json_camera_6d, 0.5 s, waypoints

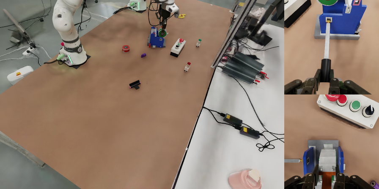R 175 -545 1304, -5 60 80, -5 80 -60, 35. L 182 -687 1492, -12 95 29, -99 -11 -4, 20. Camera 863, 6 -60 -80
{"right": {"position": [0.175, -0.545, 1.304], "rotation": [0.997, 0.072, 0.012, -0.050, 0.799, -0.600], "gripper": 0.035}, "left": {"position": [0.182, -0.687, 1.492], "rotation": [0.004, 0.296, -0.955, -0.993, -0.110, -0.038], "gripper": 0.020}}

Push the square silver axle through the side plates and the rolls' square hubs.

{"right": {"position": [0.175, -0.545, 1.304], "rotation": [0.997, 0.071, 0.013, -0.050, 0.799, -0.599], "gripper": 0.000}, "left": {"position": [0.182, -0.688, 1.491], "rotation": [0.005, 0.297, -0.955, -0.993, -0.111, -0.039], "gripper": 0.000}}
